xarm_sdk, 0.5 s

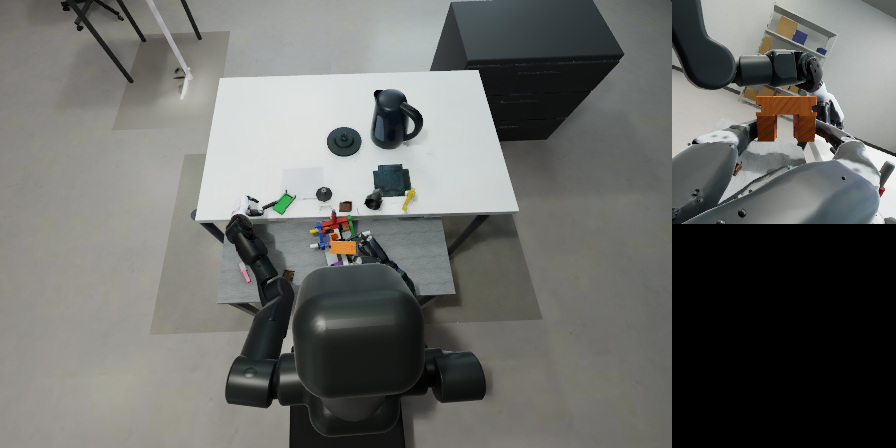R 371 -10 133, -1 99 13, 92 -4 39, 38, tips -2 95 168, -4 155 182, -10 98 117, -31 99 119, -48 100 120. L 580 321 42, 23 -47 -85, 86 51 -4, 40, tips -7 106 159, -6 171 168, 8 110 110, 33 113 109, 41 114 111. Camera 40 24 1092, 40 1 -92, -2 -100 -2
right.set_servo_cartesian([371.2, -10.2, 133.3, 72.2, -65.8, -163.2])
right.set_gripper_position(365)
right.move_thumb(-1.7, 95.3, 168.0)
right.move_index(-3.6, 155.0, 182.0)
right.move_middle(-9.6, 97.7, 117.0)
right.move_ring(-30.6, 98.9, 118.9)
right.move_little(-47.8, 100.4, 120.4)
left.set_servo_cartesian([580.0, 320.9, 42.2, -177.0, 31.5, 122.0])
left.set_gripper_position(382)
left.move_thumb(-7.0, 106.1, 159.1)
left.move_index(-6.4, 170.6, 167.6)
left.move_middle(7.8, 109.5, 109.6)
left.move_ring(32.7, 112.7, 109.3)
left.move_little(41.3, 114.3, 110.9)

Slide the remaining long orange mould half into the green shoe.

right.set_servo_cartesian([371.4, -10.4, 133.1, 72.2, -65.8, -163.2])
right.set_gripper_position(0)
right.move_thumb(-1.7, 95.2, 168.1)
right.move_index(-3.5, 154.8, 182.0)
left.set_servo_cartesian([588.4, 315.6, 40.1, -176.1, 30.8, 122.6])
left.set_gripper_position(357)
left.move_index(-6.4, 170.7, 167.6)
